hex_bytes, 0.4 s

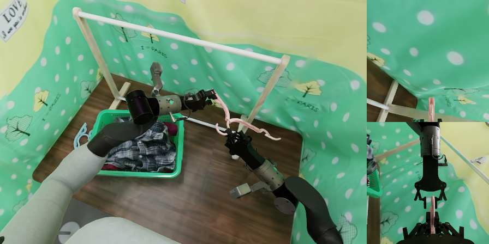R 141 596 287, -66 -18 73, 38 -92 12, 5. L 92 590 410, 83 40 40, 39 -91 11, 24. Camera 844, 0 88 48, 100 0 0

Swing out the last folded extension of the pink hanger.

800800800800800800FFF7F68058897F87FC7F6A9C
